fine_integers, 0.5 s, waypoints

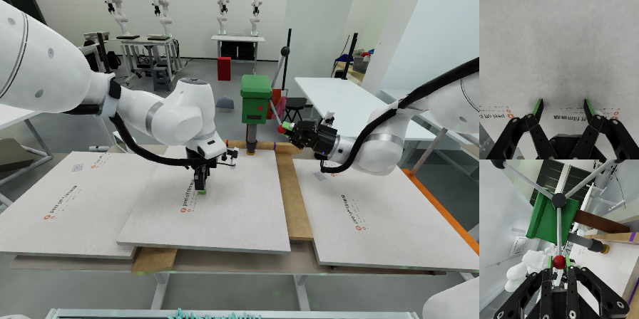R 534 -157 237, 36 92 16, 41 -1 -91, 33. L 419 110 82, 1 0 -100, -100 4 -1, 82. Camera -72 8 576, 79 -3 -62, -1 -100 3
53382,-15747,23724,-14441,-215,-6338,3264,41888,11040,8154,-21668,22649,-72,8200

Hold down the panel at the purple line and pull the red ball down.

53730,-15738,22503,-14510,-180,-6483,0,41897,10960,7353,-21680,22679,-55,8200
